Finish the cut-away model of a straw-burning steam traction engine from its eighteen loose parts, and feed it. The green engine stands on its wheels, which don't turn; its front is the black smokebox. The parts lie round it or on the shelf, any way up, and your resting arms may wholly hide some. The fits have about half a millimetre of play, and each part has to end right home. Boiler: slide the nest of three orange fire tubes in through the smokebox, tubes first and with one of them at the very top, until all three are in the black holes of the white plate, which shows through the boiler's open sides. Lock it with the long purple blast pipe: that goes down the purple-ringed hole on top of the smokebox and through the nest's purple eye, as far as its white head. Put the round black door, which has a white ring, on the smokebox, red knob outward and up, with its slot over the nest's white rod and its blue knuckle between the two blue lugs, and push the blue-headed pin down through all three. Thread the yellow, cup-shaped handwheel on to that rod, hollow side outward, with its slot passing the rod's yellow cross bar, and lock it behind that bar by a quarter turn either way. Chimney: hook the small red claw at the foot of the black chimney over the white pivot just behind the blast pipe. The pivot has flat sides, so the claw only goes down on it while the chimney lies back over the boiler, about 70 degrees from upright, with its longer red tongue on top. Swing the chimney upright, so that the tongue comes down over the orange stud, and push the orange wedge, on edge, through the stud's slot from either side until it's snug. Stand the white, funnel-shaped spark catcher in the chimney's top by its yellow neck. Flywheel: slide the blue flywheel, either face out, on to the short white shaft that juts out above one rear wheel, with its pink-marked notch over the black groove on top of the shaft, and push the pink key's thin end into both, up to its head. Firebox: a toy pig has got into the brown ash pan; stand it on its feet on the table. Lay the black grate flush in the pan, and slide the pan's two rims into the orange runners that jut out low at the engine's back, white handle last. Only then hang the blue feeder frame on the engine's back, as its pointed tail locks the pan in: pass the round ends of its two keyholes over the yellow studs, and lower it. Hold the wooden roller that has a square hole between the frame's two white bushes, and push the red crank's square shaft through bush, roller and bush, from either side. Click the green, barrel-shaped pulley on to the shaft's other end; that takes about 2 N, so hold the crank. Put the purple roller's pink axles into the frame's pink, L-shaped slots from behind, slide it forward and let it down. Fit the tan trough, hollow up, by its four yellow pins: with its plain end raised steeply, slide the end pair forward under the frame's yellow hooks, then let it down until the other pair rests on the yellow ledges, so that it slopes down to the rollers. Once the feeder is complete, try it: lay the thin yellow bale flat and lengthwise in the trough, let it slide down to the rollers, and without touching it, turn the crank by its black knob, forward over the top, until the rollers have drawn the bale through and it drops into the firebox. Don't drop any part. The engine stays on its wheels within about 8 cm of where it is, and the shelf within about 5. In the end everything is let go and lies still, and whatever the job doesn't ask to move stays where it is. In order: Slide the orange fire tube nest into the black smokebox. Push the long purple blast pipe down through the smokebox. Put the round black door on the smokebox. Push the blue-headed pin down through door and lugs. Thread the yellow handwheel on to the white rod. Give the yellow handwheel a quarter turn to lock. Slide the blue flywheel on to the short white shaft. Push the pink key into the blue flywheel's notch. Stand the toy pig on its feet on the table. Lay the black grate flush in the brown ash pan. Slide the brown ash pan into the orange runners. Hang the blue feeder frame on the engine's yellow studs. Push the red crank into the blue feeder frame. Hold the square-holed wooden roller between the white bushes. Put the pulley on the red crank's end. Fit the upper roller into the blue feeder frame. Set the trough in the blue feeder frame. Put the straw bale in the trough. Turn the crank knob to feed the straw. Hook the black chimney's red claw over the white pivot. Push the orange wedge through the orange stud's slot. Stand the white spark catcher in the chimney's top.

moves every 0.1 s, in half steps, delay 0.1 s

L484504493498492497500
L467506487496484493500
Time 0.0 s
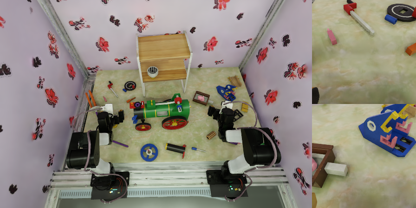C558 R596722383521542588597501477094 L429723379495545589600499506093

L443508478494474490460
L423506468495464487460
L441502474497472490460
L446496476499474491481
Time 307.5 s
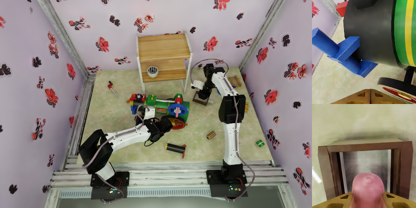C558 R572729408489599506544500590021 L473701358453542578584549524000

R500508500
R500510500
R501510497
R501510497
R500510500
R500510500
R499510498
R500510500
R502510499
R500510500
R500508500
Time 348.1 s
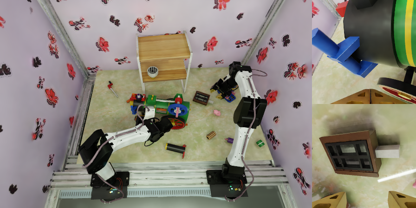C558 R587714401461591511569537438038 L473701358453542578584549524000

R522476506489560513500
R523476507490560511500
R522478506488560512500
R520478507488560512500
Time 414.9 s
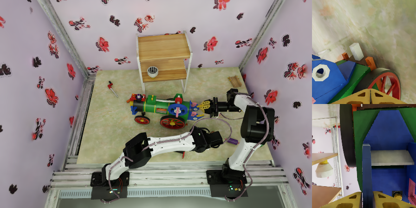C558 R558703373404524513486498401008 L546711340504575566455561434000

R500506500
R500510500504502500493
R500512500
R500514500
R500516500
R501518497
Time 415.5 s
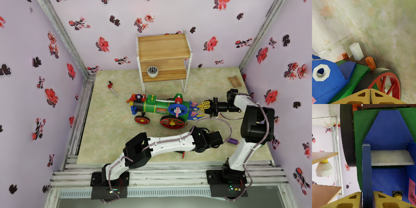C558 R558703373404523513486498401008 L546711340504575566455561434000

R501518497
R501518497
R501518497
R501518497
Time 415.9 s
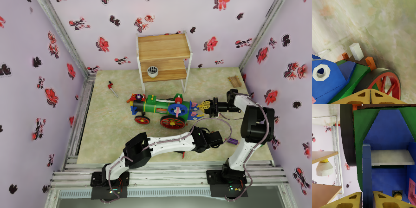C558 R558703373403522514486498401008 L546711340504575566455561434000

R501518497
R501518497
R501518497
R501518497
R501512497
R502504496
R502498496
R502492496
R502492496
R502492496
R502492496
R502492496
R502492496
R502492496
R502492496
R503494498
R502494499
R502496499
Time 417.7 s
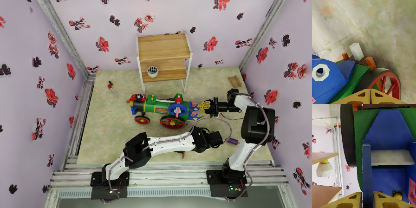C558 R558703373404524514485498401008 L546711340504575566455561434000

R501496497
R496496498503498501509
R494496497
R494496497
R494496497
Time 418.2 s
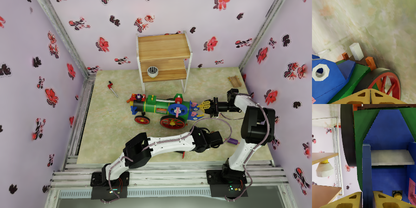C558 R558703373404524514485499401008 L546711340504575566455561434000

R494498497
R494498497
R494500497
R494500497
R494502497
R494504497
R494506497
R494506497
R494508497
R494510497
R494512497
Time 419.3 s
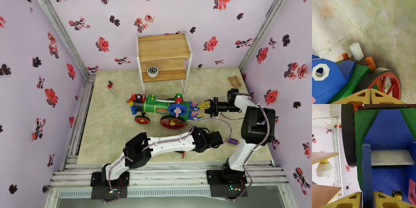C558 R558703373404524514485499401008 L546711340504575566455561434000

R494514497
R494514497
R494516497
R494518497
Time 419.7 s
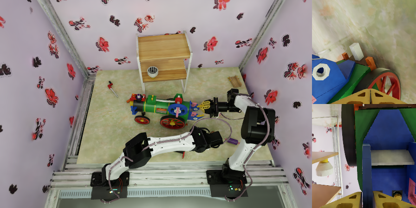C558 R558703373404523514485500401008 L546711340504575566455561434000

R494520497
R494520497
R494520497
R494520497
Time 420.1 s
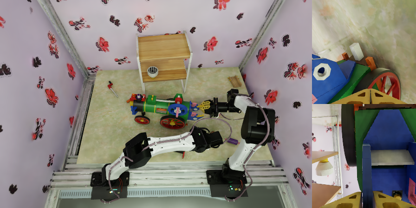C558 R558703373404523514485501401008 L546711340504575566455561434000

R495516499
R494516497
R494516497
R494514497
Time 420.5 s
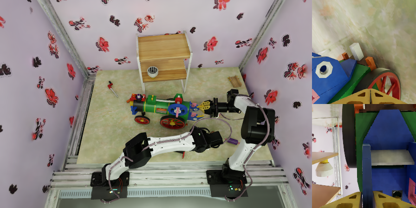C558 R558704373404524515485501401008 L546711340504575566455561434000

R495510499
R495510499
R495510499
R496508498
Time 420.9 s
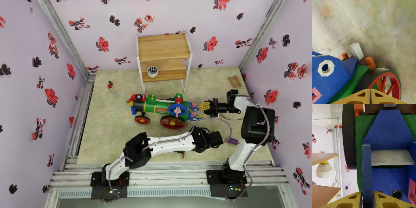C558 R558705373404524515485500401008 L546711340504575566455561434000

R497504499
hold
hold
hold
hold
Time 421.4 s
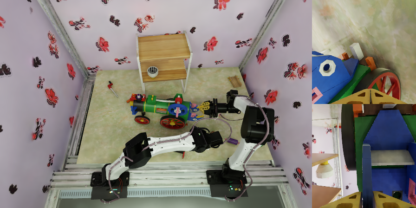C558 R558705373404523514485500401008 L546711340504575566455561434000

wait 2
R499500498500500500514
R498496497502500499513
R503492485494500501508
R511488475487500501500
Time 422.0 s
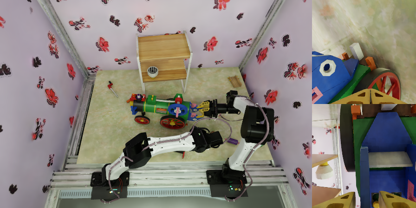C558 R558706372404523514485499401020 L546711340504575566455561434000

R526476466483498503500
R538468459482496501500
R536468467485498502500
R537470476491498501500
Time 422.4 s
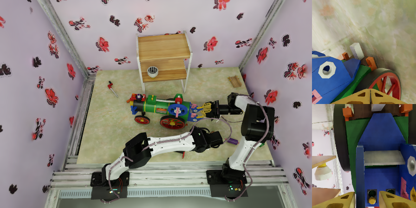C558 R562705369403523512486494401021 L546711340504575566455561434000

R534472487498498501500
R537474497502500499500
R537474499
R532474502506502499500
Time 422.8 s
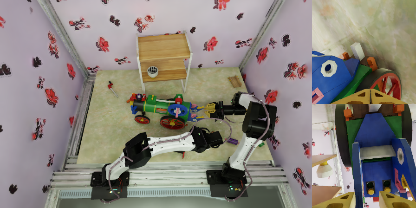C558 R566704369403523512486494401021 L546711340504575566455561434000

R526476505506502499500
R526478505
R526478508504502500500
R527478507504502500500
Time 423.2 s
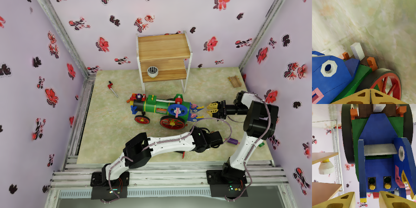C558 R569704370404523513486498401021 L546711340504575566455561434000

R524478505
R517478502
R512478500
R510478501
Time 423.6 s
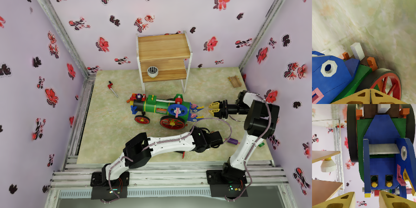C558 R571704370404523514485500401021 L546711340504575566455561434000

R510478501
R510478501
R509482499
R505488497
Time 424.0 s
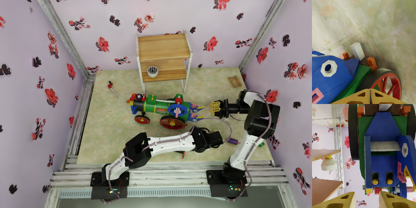C558 R572702371404523515485500401021 L546711340504575566455561434000

R501492497
R499496498
hold
hold
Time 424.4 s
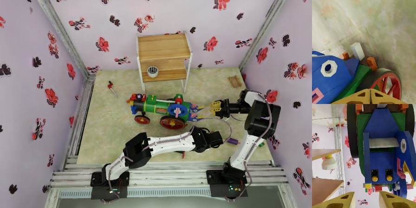C558 R572701370404523514485498401021 L546711340504575566455561434000

hold
L500484500497500495500
L503466501495500491500
L503420505494500478500
L504376511494500466500
L500338516494500455500
L499360510497500463500
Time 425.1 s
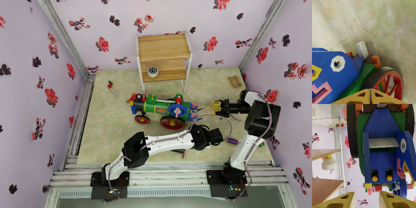C558 R572701370404523514485498401021 L546702341510576564461563432000

L494360506497502463500
L488368503496502465540
L480360505494502462540
L467338508497502455527
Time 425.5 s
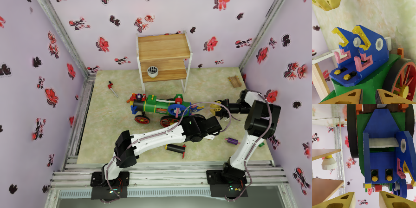C558 R572701370404523514485498401021 L545684343522574564472567431039

L459326505497502451500
L451326499498502450500
L451334496498502450500
L444346491498502453500
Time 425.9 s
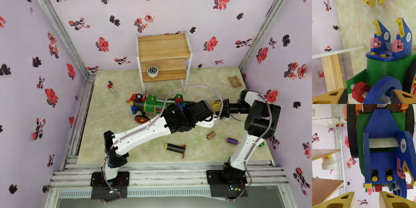C558 R572701370404523514485498401021 L538660346536567565489572432041

L441352491498502453500
L432354487497502451500
L425354484497500448500
L420354478499500447500
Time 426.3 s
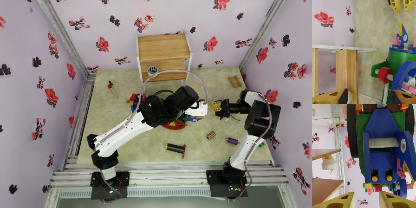C558 R572701370404523514485498401021 L528641347546559566505573432041

L418356474498500445500
L413362470498500445500
L409368468498500445500
L406378463495500445500
